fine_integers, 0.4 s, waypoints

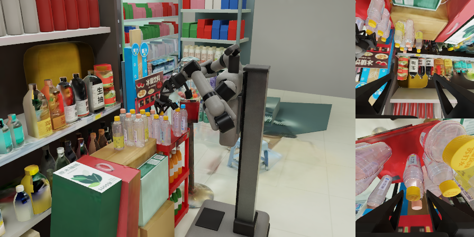R 446 -50 193, 26 -6 -96, 26 96 1, 52. L 279 250 433, 77 -2 -63, 1 100 -2, 89. Camera -345 1682 846, 34 -88 -34, -93 -36 0
44603,-5031,19334,3854,28484,-436,5185,27860,25019,43327,-28,22558,-266,8938

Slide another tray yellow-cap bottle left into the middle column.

44183,-5150,21492,3756,28699,-484,5244,27860,25008,43325,-16,22561,-277,8938
